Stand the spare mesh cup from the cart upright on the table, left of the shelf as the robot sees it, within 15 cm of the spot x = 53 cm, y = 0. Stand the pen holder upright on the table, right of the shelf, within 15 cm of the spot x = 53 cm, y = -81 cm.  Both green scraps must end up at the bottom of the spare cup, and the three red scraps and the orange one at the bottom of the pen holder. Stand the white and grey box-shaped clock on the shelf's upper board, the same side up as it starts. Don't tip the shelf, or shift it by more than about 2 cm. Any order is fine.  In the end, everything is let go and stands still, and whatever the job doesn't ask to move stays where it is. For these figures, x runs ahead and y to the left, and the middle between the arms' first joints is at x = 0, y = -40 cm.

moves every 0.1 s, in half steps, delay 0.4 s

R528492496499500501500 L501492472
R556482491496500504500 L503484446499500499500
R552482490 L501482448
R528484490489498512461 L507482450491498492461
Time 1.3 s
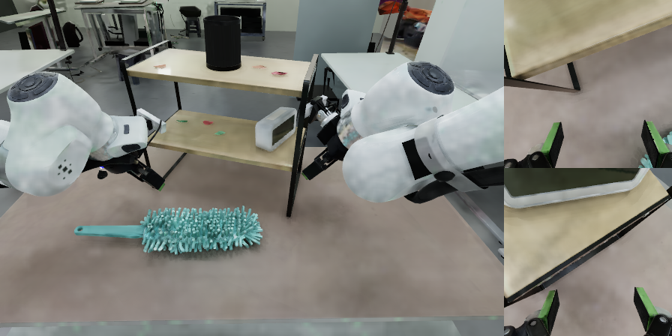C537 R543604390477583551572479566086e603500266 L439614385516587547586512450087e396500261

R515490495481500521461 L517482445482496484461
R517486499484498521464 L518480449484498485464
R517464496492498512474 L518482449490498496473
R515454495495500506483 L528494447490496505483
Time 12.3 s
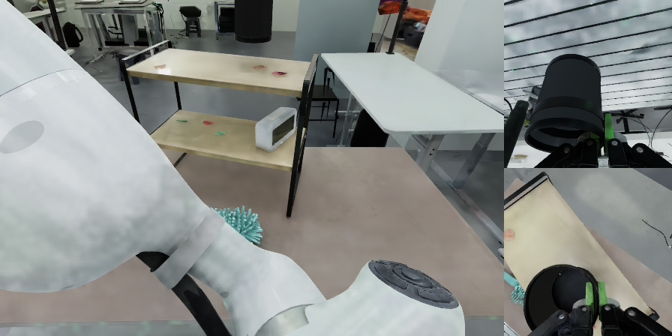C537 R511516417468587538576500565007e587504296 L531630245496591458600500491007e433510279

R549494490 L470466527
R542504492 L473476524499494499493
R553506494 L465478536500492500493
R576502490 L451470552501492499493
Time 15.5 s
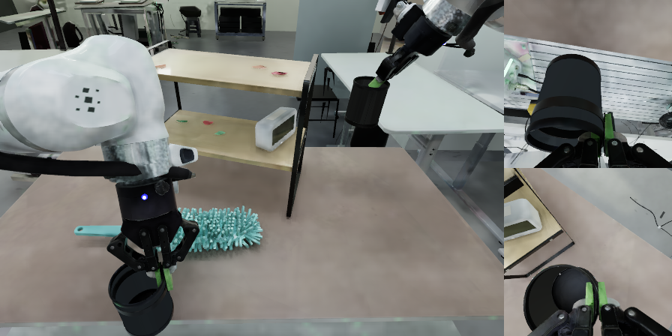C537 R577565414466587537574500567007e608500271 L467601310513590459595500531007e394503243

R510550506 L467484535
R507542501 L471486533500496500493
R511552502501498501493 L463484542499492501493
R517574505 L448480555499492501493
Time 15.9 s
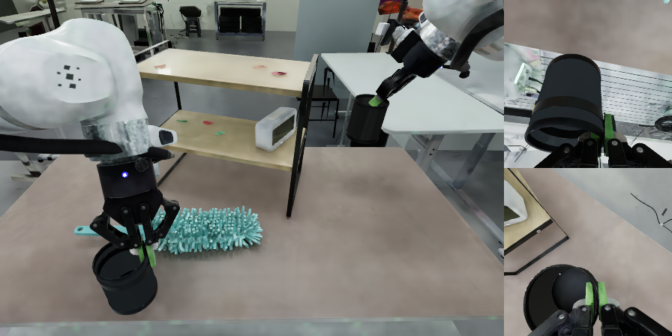C537 R580576415466587536574501568007e607500273 L459598318515590460594500535007e394503244

R510548506 L467486535
R504542504 L471488533501496501493
R509552502 L463486542501492501493
R513576504 L449482557500490500493
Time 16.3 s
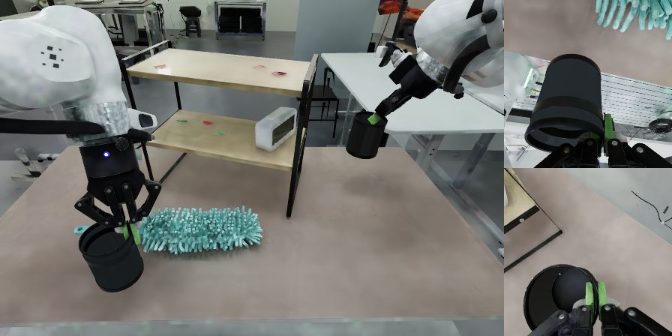C537 R583588415466587536573501568007e606500277 L450596326517590460592500540007e394502246

R509550505 L470488537
R500534503503498500493 L472490537500496500493
R503538500 L466488544501494501493
R506558500 L450488560501492501493
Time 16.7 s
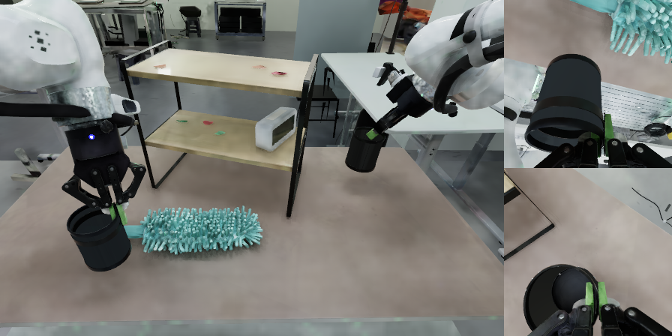C537 R585600416466587536573501568007e605500282 L442594335519591462590500545007e395501250

R503540503 L468492539
R497520503 L475494540499496501493
R497514500 L469492547500492500493
R500524500 L457494563500492500493
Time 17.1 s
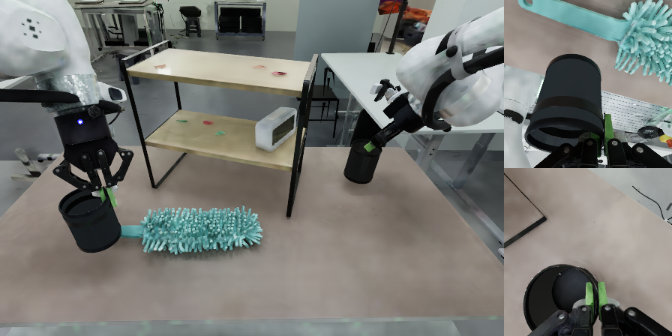C537 R586609416466587536573500569007e603501287 L435593344521591463587500549007e396501256

R500520500 L471496541
R500512500 L478494540499496501493
R500508500 L470496551500492500493
R501512499 L460498566500492500493
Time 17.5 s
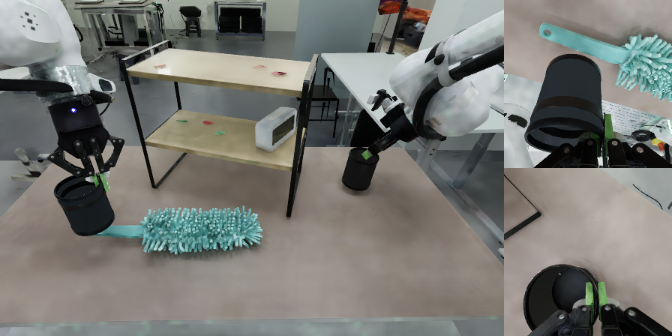C537 R585614416466587536573500569007e601502290 L427593354523591464585500553007e396500264

R500508500 L476500545
R500502500500498500523 L481496542499496501493
R500500500500498500523 L475496552501492501493
R500500500500500500522 L466502569500492500493
